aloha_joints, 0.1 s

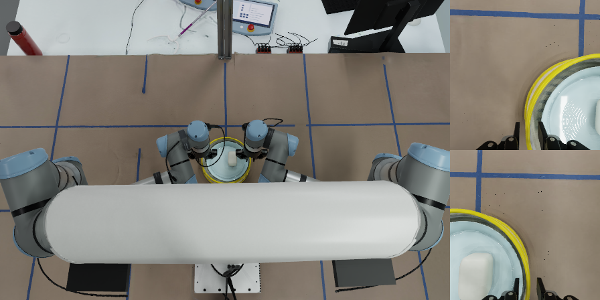R joints 29 -54 96 -92 108 70, 406 -108 73, 0 1 -100, -1 -100 -1, 28. L joints -29 -129 -94 -90 -109 -69, 409 103 74, 0 0 -100, -1 -100 0, 28. Camera -154 17 1636, 36 -1 -93, -2 -100 0
[-0.498, -2.259, -1.638, -1.568, -1.905, -1.210, 0.32, 0.500, -0.939, 1.678, -1.605, 1.894, 1.220, 0.32]

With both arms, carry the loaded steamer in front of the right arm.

[-0.494, -2.251, -1.636, -1.578, -1.902, -1.213, 0.15, 0.494, -0.939, 1.673, -1.598, 1.890, 1.224, 0.16]
